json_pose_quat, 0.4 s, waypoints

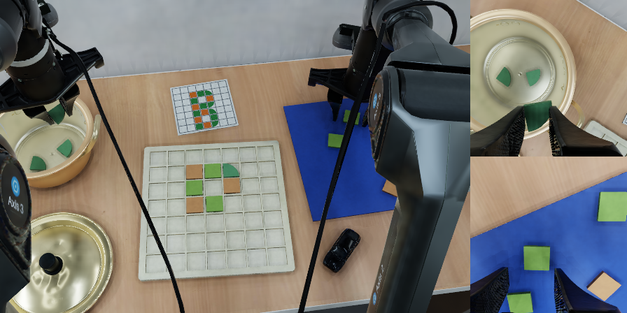R 403 -250 28, -2 1 -100, -38 -92 -1, 44. L 389 201 127, 14 7 -99, 50 -87 1, 23. Camera -31 -5 655, 51 -6 -86, -11 -99 0
{"right": {"position": [0.403, -0.250, 0.028], "rotation": [0.005, -0.981, 0.194, 0.009], "gripper": 0.044}, "left": {"position": [0.389, 0.201, 0.127], "rotation": [0.017, -0.963, -0.257, -0.077], "gripper": 0.023}}

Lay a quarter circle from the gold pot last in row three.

{"right": {"gripper": 0.045}, "left": {"position": [0.292, 0.058, 0.103], "rotation": [0.030, -0.999, -0.034, -0.009], "gripper": 0.017}}
